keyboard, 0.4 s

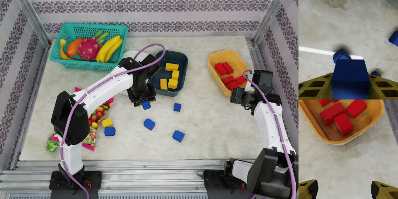R 377 812 467, 13 83 54, 97 0 -24, 59. L -26 814 450, 15 99 5, 95 -16 26, 31. Camera 953, -1 87 49, 100 1 0

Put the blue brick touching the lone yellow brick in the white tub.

L> a43 r19 w86 i4 e14 l6 x31
